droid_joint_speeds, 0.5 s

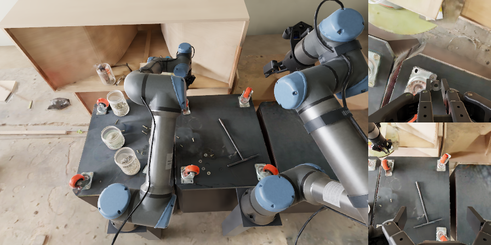R joints -71 -54 -112 -77 83 15, 373 -332 556, 46 2 -89, 2 -100 -1, 88. L joints -100 -146 -61 -62 91 -33, 761 1 102, 0 1 -100, 37 -93 0, 18. Camera -184 28 1089, 56 0 -83, -4 -100 -2

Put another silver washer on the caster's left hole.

[0.00, 0.00, 0.00, 0.00, 0.00, 0.00, 0.00, 0.09, 0.03, -0.32, 0.29, 0.00, 0.09, 1.00]
